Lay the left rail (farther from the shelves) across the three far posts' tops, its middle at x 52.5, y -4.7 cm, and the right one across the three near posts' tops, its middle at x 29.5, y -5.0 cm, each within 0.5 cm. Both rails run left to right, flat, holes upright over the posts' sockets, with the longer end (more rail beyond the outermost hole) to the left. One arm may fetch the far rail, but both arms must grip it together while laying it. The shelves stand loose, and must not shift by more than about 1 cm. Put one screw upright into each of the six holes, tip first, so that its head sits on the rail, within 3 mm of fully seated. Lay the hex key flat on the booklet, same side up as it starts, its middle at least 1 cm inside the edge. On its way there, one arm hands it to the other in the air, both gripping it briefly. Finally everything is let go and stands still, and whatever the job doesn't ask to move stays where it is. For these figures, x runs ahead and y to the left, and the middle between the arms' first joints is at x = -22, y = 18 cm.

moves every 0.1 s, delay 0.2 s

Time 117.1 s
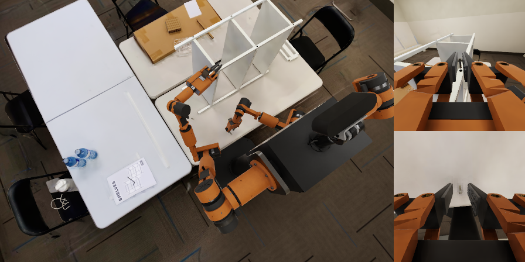C575 R558838339502600496590500543028e631756321 L526712390564520574575503434009e500748282

hold
hold
hold
L500501500
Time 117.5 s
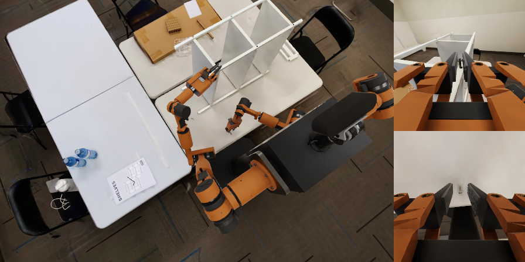C575 R558838339502600496590500543028e631756321 L526713390564521574575504434009e494749278

L501501501
L501501500e485500493
L500502499e480500491
L499503499
L500503500
L500503500
L500502500e488499495
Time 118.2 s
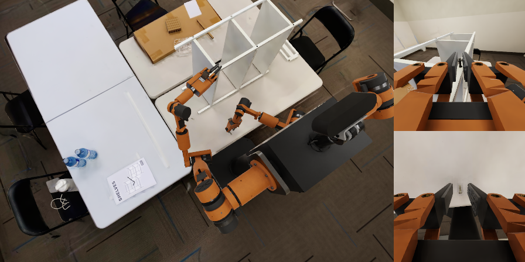C575 R558838339502600496590500543028e631756321 L526714390564521574575504434009e490750275

L500502500e486499494
L500503500
L500503500
L500502500
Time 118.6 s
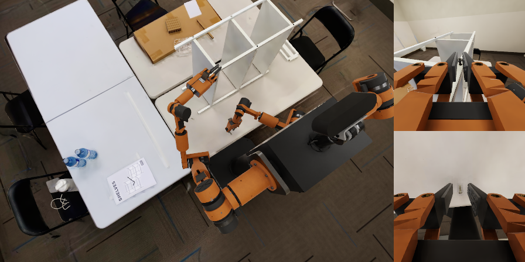C575 R558838339502600496590500543028e631756321 L526715390564521574575504434009e487750274

hold
Le495499498
Le495499498
hold
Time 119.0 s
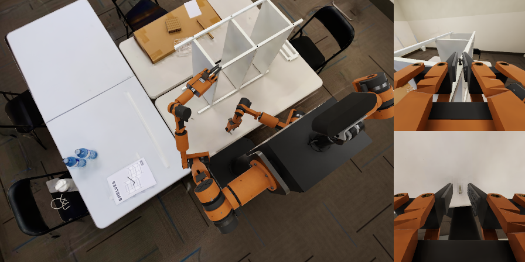C575 R558838339502600496590500543028e631756321 L527715390564521574575504434009e487750273

hold
hold
L500500500500500500510
L500500500500500500510
L500500500500500500508
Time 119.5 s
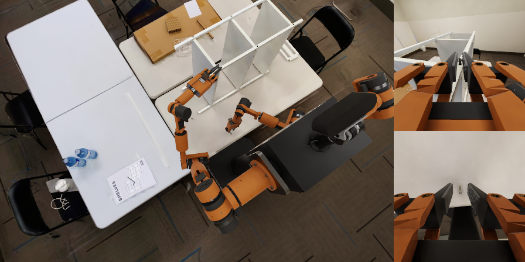C575 R558838339502600496590500543028e631756321 L527715390564521574575504434010e486750273

hold
hold
hold
hold
